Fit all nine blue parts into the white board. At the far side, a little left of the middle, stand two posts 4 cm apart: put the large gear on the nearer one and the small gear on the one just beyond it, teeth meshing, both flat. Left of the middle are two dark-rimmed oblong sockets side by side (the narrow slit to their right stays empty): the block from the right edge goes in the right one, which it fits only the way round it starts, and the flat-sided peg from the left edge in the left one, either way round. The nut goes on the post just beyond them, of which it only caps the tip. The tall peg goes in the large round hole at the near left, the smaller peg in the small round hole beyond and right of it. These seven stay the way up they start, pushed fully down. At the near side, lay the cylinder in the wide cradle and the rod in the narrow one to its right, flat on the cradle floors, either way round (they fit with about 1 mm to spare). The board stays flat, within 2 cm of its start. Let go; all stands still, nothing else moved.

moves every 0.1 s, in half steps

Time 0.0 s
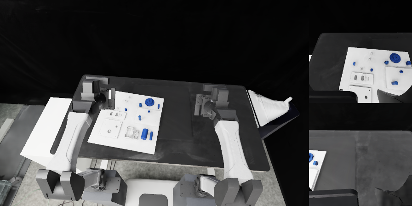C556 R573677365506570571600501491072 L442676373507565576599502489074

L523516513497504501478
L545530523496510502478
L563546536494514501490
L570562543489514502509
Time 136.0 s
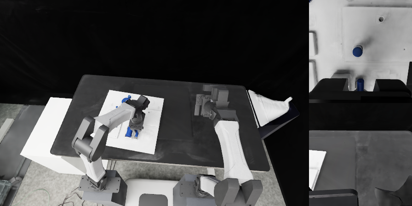C556 R573677365506570571600501491072 L480722355507598519598497480011

L496492495494500505490
L492488487494500505490
L487488479494500505490
L485484475494500505490
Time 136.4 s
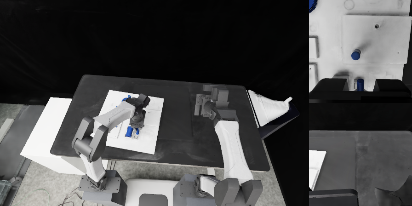C556 R573677365506570571600501491072 L481720357508597521598497480011

L484484470494500505490
L485486468494500505490
L486500471494500505490
L488512472493500507490
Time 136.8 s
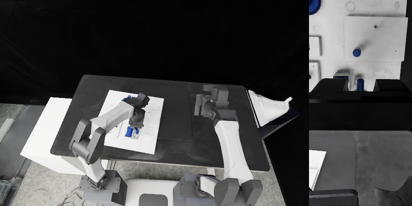C556 R573677365506570571600501491072 L480717356509597522598496480011

L488520472493500507490
L488526472493500507490
L486530474491500506490
L489528478494500505490
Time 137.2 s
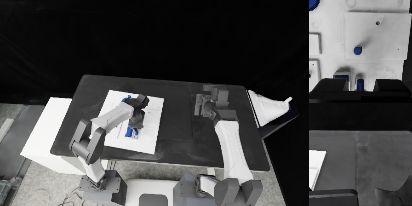C556 R573677365506570571600501491072 L479718355508597521598497480011

L494522481494500505490
L494520481494500505490
L494520481494500505490
L492520483494500505490
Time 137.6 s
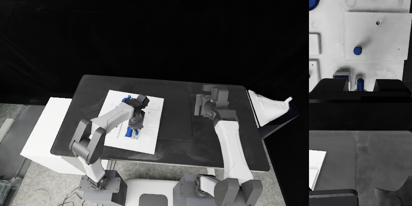C556 R573677365506570571600501491072 L479719355508597521598497480011

L492518483494500505490
L492516483494500505490
L495512487
L497510491
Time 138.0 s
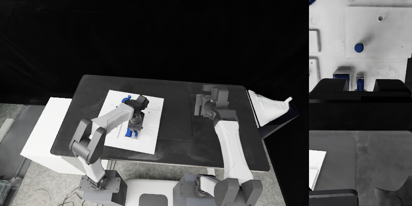C556 R573677365506570571600501491072 L478720354507598519598497480011

L499506494
L501504496
L499504497
L498504499
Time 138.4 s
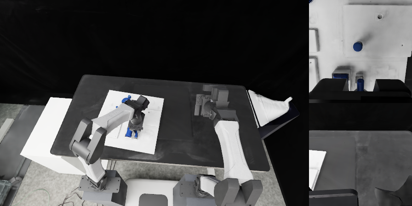C556 R573677365506570571600501491072 L479720353506598519598498479011

L497504498
L497504498
L497504498
L497504498
L498502499
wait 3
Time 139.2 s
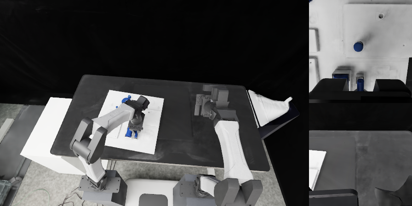C556 R573677365506570571600501491072 L479721353506598519598498479011

hold
L498504496
L496508495497498501490
L495512494496498502490
L498514496496500502490
L498516496495500504490
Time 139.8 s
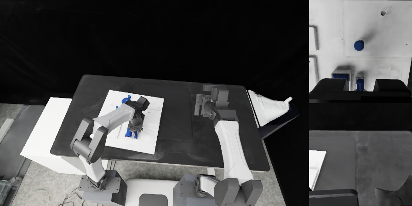C556 R573677365506570571600501491072 L478722352505598517598499480011

L498516496495500504490
L497516501
L499518502
L501512503
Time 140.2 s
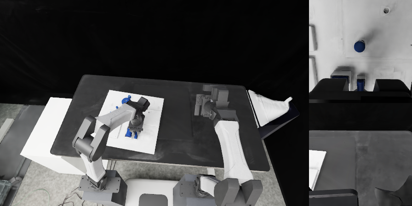C556 R573677365506570571600501491072 L478724352503599516598500480011

L499516504
L502520508
L502520508
L502526508
L502530508
L500522507
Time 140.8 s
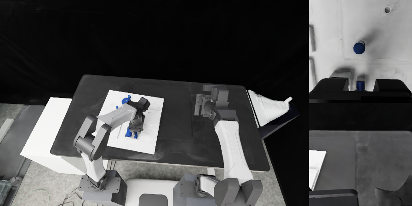C556 R573677365506570571600501491072 L478725353503599515598500480011

L501522506
L500522507
L501522506
L501522506
L501522506
L500522507
L500522507
L501502503
L500482500
L500484500500500500514
L500484500500500500514
L500484500500500500513
L502484504
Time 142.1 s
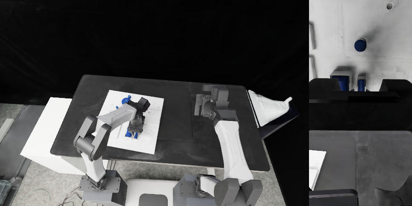C556 R573677365506570571600501491072 L477725352502599514598501480025

L504484508
L506484509
L507486512
L506468509
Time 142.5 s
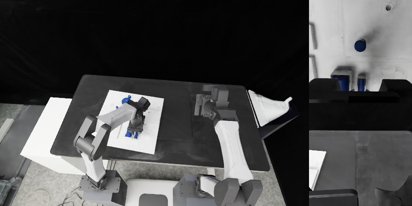C556 R573677365506570571600501491072 L478724352502599514598501480024

L504452505
L501434498
L499422494
L497408498
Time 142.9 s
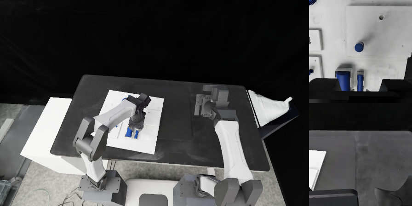C556 R573677365506570571600501491072 L479716354502599515598501480024

L496400502
L493410517507506497511
L488426528509512497511
L481456531516522494506
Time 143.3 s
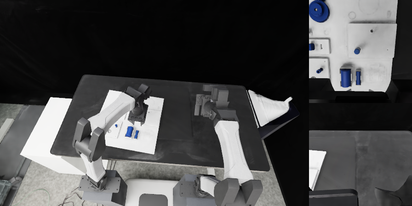C556 R573677365506570571600501491072 L481703358506598520598499478037

L478472536522530493500
L482486541528536490500
L491492549535540485500
L499506555535538485500
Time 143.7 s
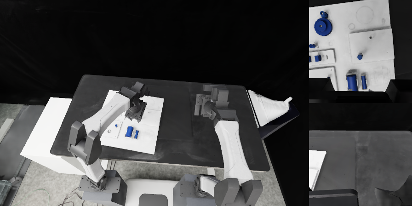C556 R573677365506570571600501491072 L477701362511595529594500465036

L504514561533536484500
L509514554526528486500
L511516544520522489500
L512514535516516491500
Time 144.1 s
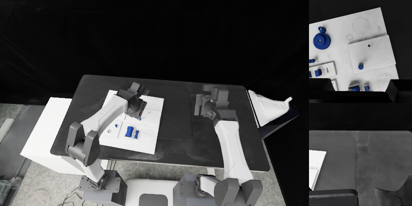C556 R573677365506570571600501491072 L478703368518592536590500456036

L511520527510510492500
L508524520507508493500
L506528516503506495500
L504532515501506496500
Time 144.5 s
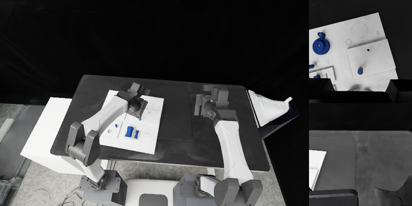C556 R573677365506570571600501491072 L479704371520590539589500454036

L504534515501506496500
L503536514499506497500
L500534510499506497500
L500530507498506499500
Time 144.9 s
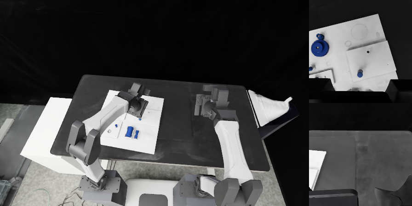C556 R573677365506570571600501491072 L480705372520590540589500454036

L498526506498506499500
L498524506498506499500
L498524506498506499500
L498524506498506499500
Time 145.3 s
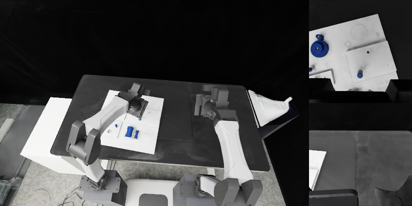C556 R573677365506570571600501491072 L480706372521589540588500453036

L498522503
L499514502
L502504501
hold
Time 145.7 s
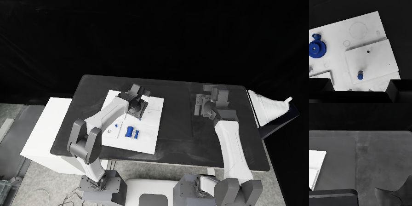C556 R573677365506570571600501491072 L480708372522590538588499452036

hold
hold
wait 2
L502520508
L506536516
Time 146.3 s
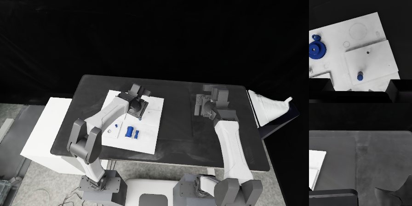C556 R573677365506570571600501491072 L480709373522590539587499451036

L506542516
L508542517
L508532517
L508524520
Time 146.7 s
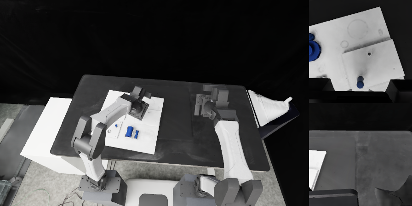C556 R573677365506570571600501491072 L481716375521590537587499451036

L506522519
L505514513
L505512511
L503514509
